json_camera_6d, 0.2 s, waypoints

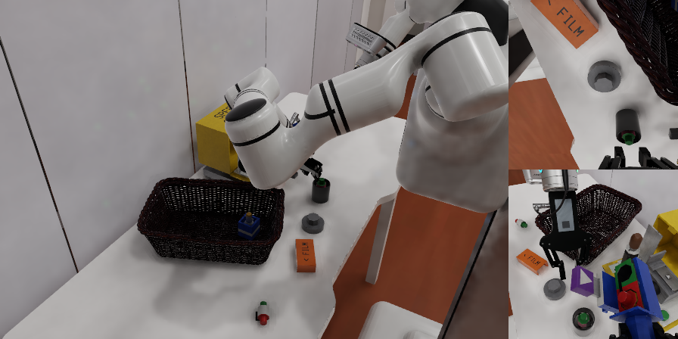R 186 -127 1113, -57 79 21, -55 -56 63, 28. L 131 6 1035, 43 41 80, -74 -34 57, 22. Camera 731, 0 -81 -58
{"right": {"position": [0.186, -0.127, 1.113], "rotation": [-0.611, -0.245, -0.753, -0.548, -0.556, 0.626], "gripper": 0.028}, "left": {"position": [0.131, 0.006, 1.035], "rotation": [-0.511, 0.845, -0.159, -0.744, -0.342, 0.574], "gripper": 0.022}}

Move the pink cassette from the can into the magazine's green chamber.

{"right": {"position": [0.186, -0.127, 1.113], "rotation": [-0.611, -0.245, -0.753, -0.548, -0.555, 0.625], "gripper": 0.000}, "left": {"position": [0.139, 0.003, 1.050], "rotation": [-0.499, 0.861, -0.101, -0.730, -0.355, 0.584], "gripper": 0.022}}
